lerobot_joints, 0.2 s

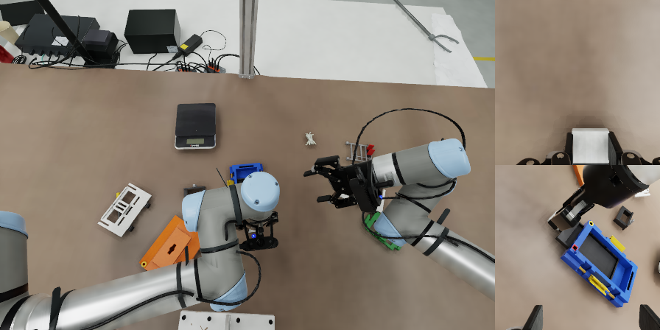R joints 46 -71 84 -13 134 -50, 447 -222 141, 1 71 -71, 65 53 54, 88. L joints -22 -147 -71 -95 -109 -264, 345 -66 18, -12 -2 -99, -15 99 0, 34. Camera 255 -28 725, 40 -1 -92, 4 -100 3
{"right_j1.pos": 46.0, "right_j2.pos": -71.5, "right_j3.pos": 83.9, "right_j4.pos": -12.5, "right_j5.pos": 134.0, "right_j6.pos": -50.3, "right_grip.pos": 100, "left_j1.pos": -22.2, "left_j2.pos": -147.4, "left_j3.pos": -70.7, "left_j4.pos": -94.9, "left_j5.pos": -108.5, "left_j6.pos": -263.6, "left_grip.pos": 39}

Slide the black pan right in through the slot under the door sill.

{"right_j1.pos": 46.0, "right_j2.pos": -71.5, "right_j3.pos": 83.9, "right_j4.pos": -12.5, "right_j5.pos": 134.0, "right_j6.pos": -50.3, "right_grip.pos": 100, "left_j1.pos": -22.0, "left_j2.pos": -147.3, "left_j3.pos": -70.9, "left_j4.pos": -94.9, "left_j5.pos": -107.8, "left_j6.pos": -263.8, "left_grip.pos": 56}
